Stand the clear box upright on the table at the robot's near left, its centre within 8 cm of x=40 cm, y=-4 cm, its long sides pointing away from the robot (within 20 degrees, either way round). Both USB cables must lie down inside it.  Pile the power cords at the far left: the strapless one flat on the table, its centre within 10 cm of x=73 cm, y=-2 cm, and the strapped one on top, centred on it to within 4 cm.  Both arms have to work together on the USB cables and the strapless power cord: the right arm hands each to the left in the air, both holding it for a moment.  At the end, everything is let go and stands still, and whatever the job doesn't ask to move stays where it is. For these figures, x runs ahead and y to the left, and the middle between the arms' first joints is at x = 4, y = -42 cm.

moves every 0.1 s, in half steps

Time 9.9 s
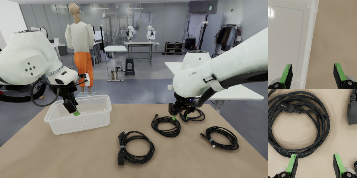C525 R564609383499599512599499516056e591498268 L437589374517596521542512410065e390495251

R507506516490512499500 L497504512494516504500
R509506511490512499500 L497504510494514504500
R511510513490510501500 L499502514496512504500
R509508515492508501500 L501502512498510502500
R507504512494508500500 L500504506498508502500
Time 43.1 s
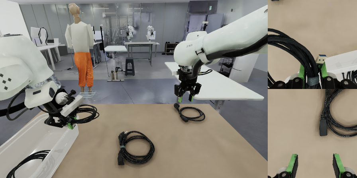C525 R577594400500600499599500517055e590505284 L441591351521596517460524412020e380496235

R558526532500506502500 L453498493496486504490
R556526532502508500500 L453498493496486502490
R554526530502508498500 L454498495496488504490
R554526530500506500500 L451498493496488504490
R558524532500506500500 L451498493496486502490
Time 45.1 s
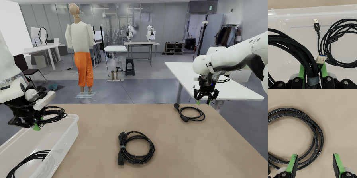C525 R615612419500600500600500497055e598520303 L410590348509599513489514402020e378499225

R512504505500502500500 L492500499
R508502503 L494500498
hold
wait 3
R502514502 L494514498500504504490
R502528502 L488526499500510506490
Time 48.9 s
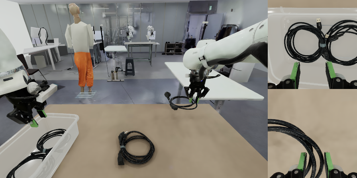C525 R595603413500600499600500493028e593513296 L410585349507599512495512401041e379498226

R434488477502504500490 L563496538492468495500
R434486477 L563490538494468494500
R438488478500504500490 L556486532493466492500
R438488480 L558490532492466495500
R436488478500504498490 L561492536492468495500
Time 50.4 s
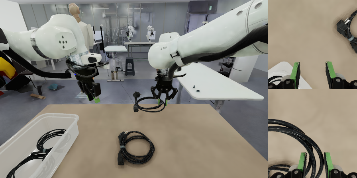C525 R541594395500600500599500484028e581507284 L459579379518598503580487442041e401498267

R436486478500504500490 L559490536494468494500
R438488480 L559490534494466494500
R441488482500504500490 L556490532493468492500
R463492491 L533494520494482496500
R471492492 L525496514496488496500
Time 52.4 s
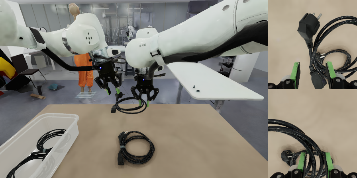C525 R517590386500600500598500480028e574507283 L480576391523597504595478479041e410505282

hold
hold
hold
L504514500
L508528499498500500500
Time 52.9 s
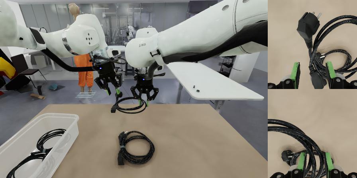C525 R517590387500600500598500480028e574508283 L480578391523597504595478479041e410505282

L512544499
L514544501498498500500
L512532499
L510524499
L506522500498500500500
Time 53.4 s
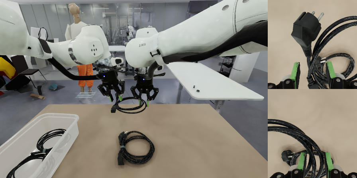C525 R517590387500600500598500480028e574508283 L482587390523597503596478480041e412507283

L506524502
L506518502
L506510502
L504510500
L504512502
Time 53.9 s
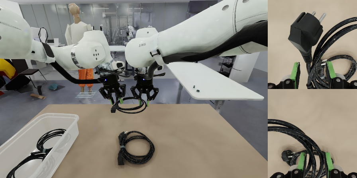C525 R517590387500600500598500480028e574508283 L483590390522597502596479480041e413508284

L506516502
L504510502
L504504502500500500460
L502500502500500500460
L502502500500500500462
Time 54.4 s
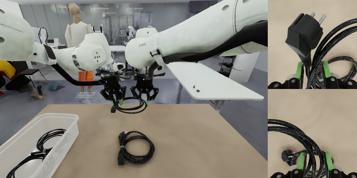C525 R517590387500600500598500480028e574508283 L484592390522597502596479480029e413508285

L500502502500500500471
L502500502500500500480
L502500502500500500480
L502500500500500500480
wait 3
R500498500500502500516
R500498500500502500516
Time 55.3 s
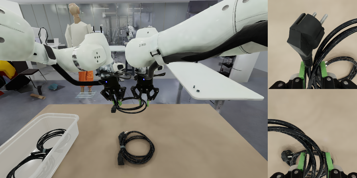C525 R518590387500600500598500480028e574508283 L484593390522598502596479480020e413508285

R498496500500502500516
R502496498500500498510
R506480498 L496498502
R510462497 L496498502
R514440497 L484500507
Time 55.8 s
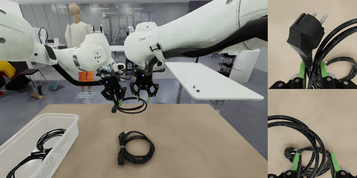C525 R517584387500600500598500479044e575507282 L484593391522598502596479480020e413508285

R520432497 L473504512
R520440499 L471504514
R540460495 L461508519
R560476494 L450510526500500502490
R564488491 L434512533
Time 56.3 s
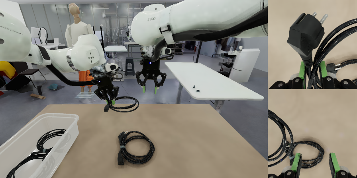C525 R525571386500600500598500479044e578505279 L472595396521598503596480481020e411508287

R547492487 L440510530
R535502485498498500500 L444510528500500502490
R539502489 L442512528
R543500487 L440512528
R541500481 L438512529500502502490
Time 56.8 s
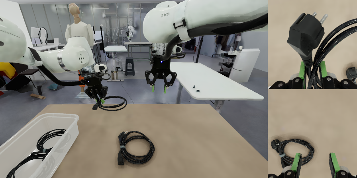C525 R535570383500600499598500480044e582501274 L456598404519598503596482481020e408510290

R539502481 L438512527
R541504483500498500500 L442514526
R539504483 L440514524500500502490
R539504481 L438514525
R539502481 L439514522
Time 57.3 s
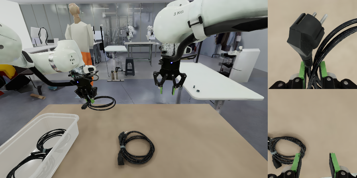C525 R544570379499600500598501481044e587498268 L439601411517598503597483480020e405512293

R541502483500498498500 L437516523500500502490
R541502483 L437516521
R539504481 L439516520
R541504481 L437516519500502502490
R541504481 L437518519
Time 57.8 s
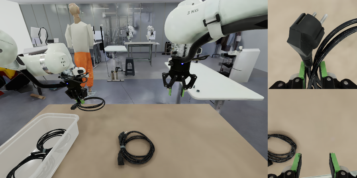C525 R553570375500600500598500482044e590496262 L422606416516599504597485480020e401514297

R541502483500498500500 L437518517
R539504483 L437518517500500502490
R539504481 L437520515
R539504481 L439520514
R541502481500498498500 L437520515500500502490
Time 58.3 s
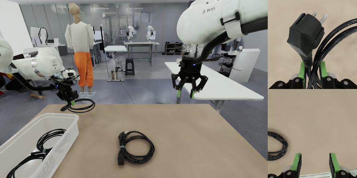C525 R562570371499600500599501483044e594495256 L404611420514599504597487480020e397517301

R539502483 L441518512
R525504488 L467510508
R517504491 L470510506
R516504493 L470508506
R518502493 L466512506
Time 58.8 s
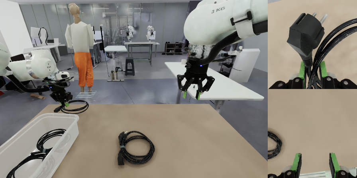C525 R566570368500600500599500484044e595494253 L394614421513599504597488480020e394519303

R516502493 L474508508500500502490
R512502493 L488504505
R512502493 L488504503
R514502495 L486506501
R514504493 L484506503
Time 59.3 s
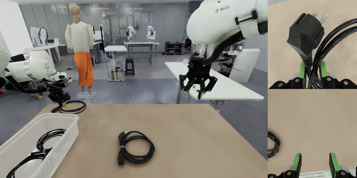C525 R568570368500600500599500484044e596494252 L390615422512599504597489480020e393520304

R514504493 L484504505
R514502493 L486504503
R514502495 L488504501
R510502497 L494502500
R506504498
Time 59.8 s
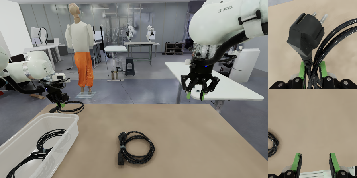C525 R570570367500600500599500484044e596494251 L387616423512599504597489480020e392521305

R506502498
R506502498
R506502498
R504502498
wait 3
L502516500
L502534500498500502490
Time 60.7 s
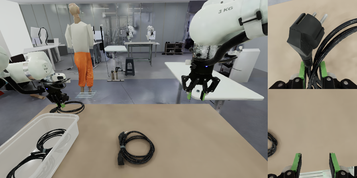C525 R570570367500600500599500484044e597494251 L387618423512599503597489480020e392521305

L502544500
L502542500
L500528498
L500520498
L502510502500500500516
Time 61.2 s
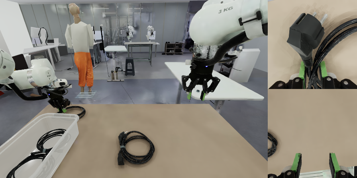C525 R570570367500600500599500484044e597494251 L387626422511599502597489480020e393524307

L502506500498500500516
L502502502500500500516
L502500500500500500508
hold
hold
L500482498
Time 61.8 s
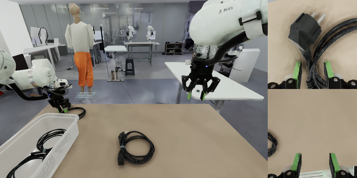C525 R570570367500600499599500484044e597494251 L387626423511599502597489480036e393524307

L496462498
L494432494
L491420493
L515436483
L538456473498502502500
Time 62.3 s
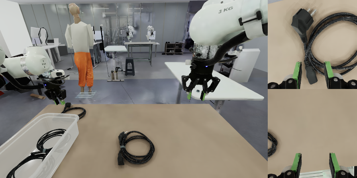C525 R570570367500600499599500484044e597494251 L389610421512599502597489480036e393518302

L558484466500504504500
L558492466
L556498464500502502500
L556498466500504502500
L558496468
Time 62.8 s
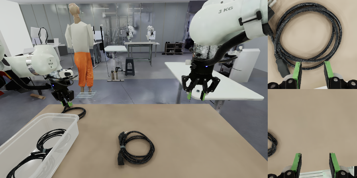C525 R570570367500600499599500484044e597494251 L405607412511599501597490476036e397512295

L558496466500502504500
L556496464
L556494466500504504500
L556496466
L556496466500502502500
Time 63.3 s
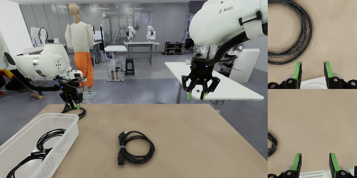C525 R570570367500600499599500484044e597494251 L420606404509600501596491474036e400508289

L558496468500502502500
L558496468500504504500
L558496466
L556498466502502502500
L554498466502502502500
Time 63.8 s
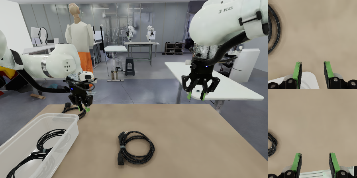C525 R570570367500600499599500484044e597494251 L437605394508600500595493471036e403505283

L556500466500502504500
L558500468500504504500
L558500468
L556500468500502502500
L556500468
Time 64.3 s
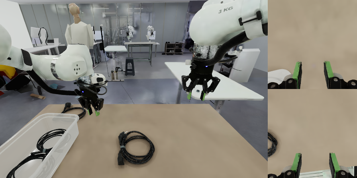C525 R570570367500600499599500484044e597494251 L453605385506600500595494468036e406503279

L558502468502504502500
L556502466
L556504466500502504517
L556504468500502504517
L558506470500504504514
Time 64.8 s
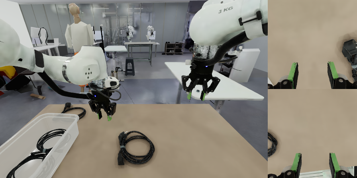C525 R570570367500600499599500484044e597494251 L469605376505600500594495465050e409503277

L558506470500504502505
L558506472
L558506472502502502500
L558508472
L560510470500504502500
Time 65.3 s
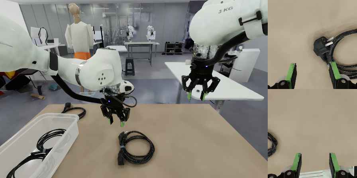C525 R570570367500600500599500484044e597494251 L485607367504600500593496463052e413504277

L558510472
L558508472500502504500
L558506470
L560506470502504504500
L558508472
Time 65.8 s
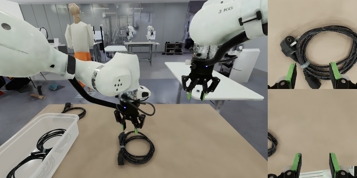C525 R570570367500600499599500484044e597494251 L501609359502600500592498460052e419506278

L558510470500502502500
L558510470
L554508474500502502500
L533504486
L525502488500502502500
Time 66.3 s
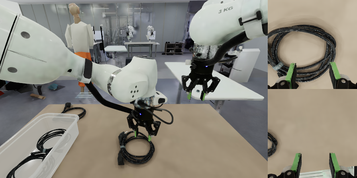C525 R570570367500600499599500484044e597494251 L514611351501600499591498458052e425510279

L525502488
L531504484500502502500
L525506488
L512502497
L512502497
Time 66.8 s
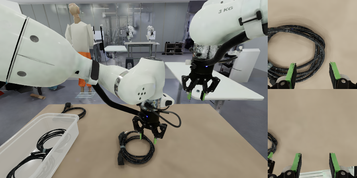C525 R570570367500600499599500484044e597494251 L520612348501600499590499457052e427511280

L512502495502502502500
L514502493
L512502495
L512502495
L512502497
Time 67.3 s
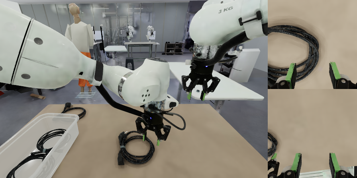C525 R570570367500600499599500484044e597494251 L523612347501600499590499457052e429512280

L508502497
hold
hold
hold
L498516500500502502500
L498530498
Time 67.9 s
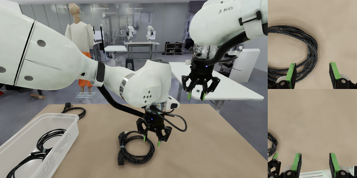C525 R570570367500600499599500484044e597494251 L523614346500600499590500456052e430513280

L500548498500504500500
L502556498
L500552498502504500500
L500542498
L500526500
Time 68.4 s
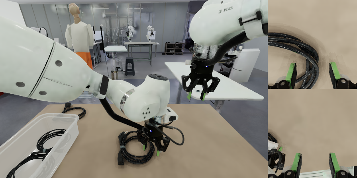C525 R570570367500600499599500484044e597494251 L523626345499600500589500454052e432515283

L500520500
L500512502500500500460
L500506502500500500460
L500502502500500498460
L498502500500500500460
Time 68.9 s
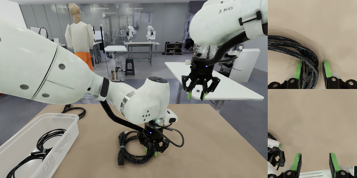C525 R570570367500600499599500484044e597494251 L524628346500600500589500454028e433516283

L498504498500502500469
L498504498500502500476
L498504498500500500476
L498504498500500500476
L498484498
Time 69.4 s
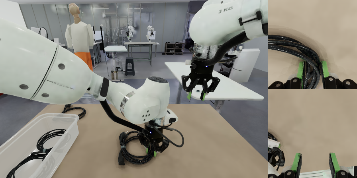C525 R570570367500600499599500484044e597494251 L524628346500600500588500453025e432516283

L498464498
L489430509500496500490
L483408519498494500490
L468426534498490500490
L463454543498488500490
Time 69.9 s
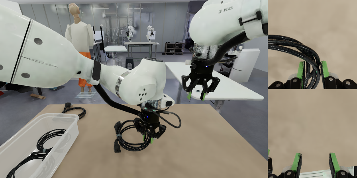C525 R570570367500600499599500484044e597494251 L518612351500600499591500459025e428512281

L457478547498486500490
L457476547498484500490
L457472545498484500490
L457474545498486500490
L457476547498486500490
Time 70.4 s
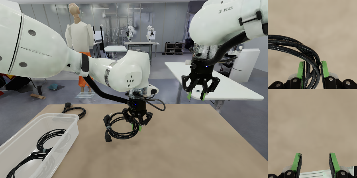C525 R570570367500600499599500484044e597494251 L506608364499600498596500472025e424511283

L459476549498484500490
L459476547498484500490
L459476547498486500490
L457476547498486500490
L459476549498484500490
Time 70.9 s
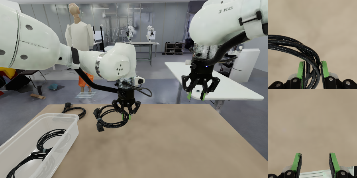C525 R570570367500600499599500484044e597494251 L494603376499600496599500487025e422512287

L459476549498484500490
L459476547498484500490
L459476547498486500490
L459476549498486500490
L459476549498484500490
